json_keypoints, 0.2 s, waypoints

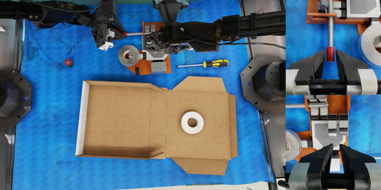R 134 -95 87, 30 1 -95, -1 -100 -1, 10. L 215 45 30, 0 -71 -70, -100 -1 2, 13. Camera -170 -7 771, 20 -1 -98, -6 -100 0
{"right": {"points": [97.0, -96.2, 201.7, 133.7, -80.6, 87.5, 133.4, -110.4, 87.2]}, "left": {"points": [215.7, 130.4, 114.2, 198.6, 44.7, 30.2, 231.7, 45.1, 29.6]}}

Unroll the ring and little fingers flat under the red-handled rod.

{"right": {"points": [91.1, -100.2, 178.8, 127.9, -85.4, 64.6, 127.9, -114.4, 64.5]}, "left": {"points": [215.3, 131.0, 114.0, 204.6, 45.5, 29.9, 224.6, 45.7, 29.6]}}
